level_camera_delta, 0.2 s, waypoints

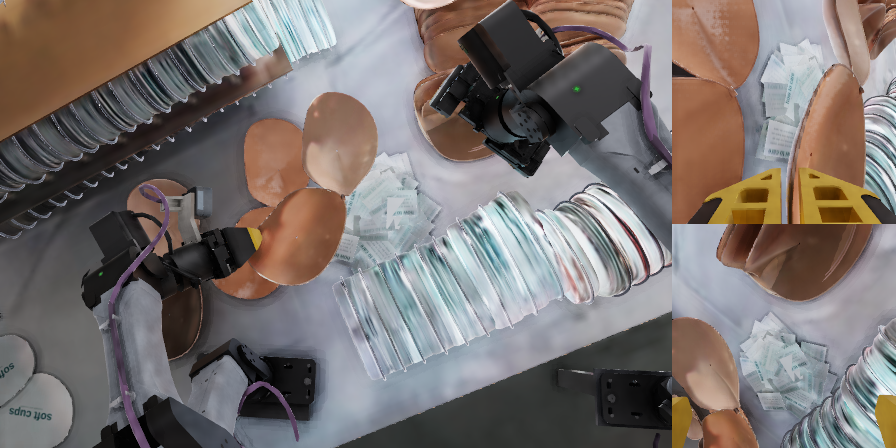R 62 704 279, -26 93 26, 76 36 -53, 92. L -269 806 169, 64 60 48, 70 -72 -4, 4. Camera 932, -17 96 22, 98 17 0

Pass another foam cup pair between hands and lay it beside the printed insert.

R508497501500501500501 L485496479500505495496
